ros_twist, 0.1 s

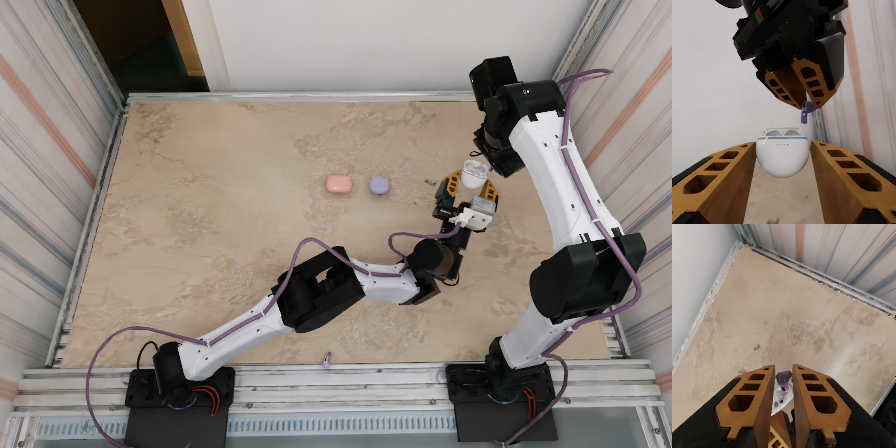R 354 -304 257, 33 -34 -88, -86 -49 -13, 15. L 337 -255 210, 85 -33 40, -29 -94 -16, 49. Camera -177 17 950, 49 -1 -87, -2 -100 1

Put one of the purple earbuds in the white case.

right_twist: {linear: {x: -0.006, y: 0.005, z: -0.010}, angular: {x: 0.00, y: 0.00, z: 0.00}}
right_gripper: {position: 0.011}
left_twist: {linear: {x: -0.001, y: 0.006, z: 0.011}, angular: {x: -0.05, y: 0.02, z: 0.02}}
left_gripper: {position: 0.006}
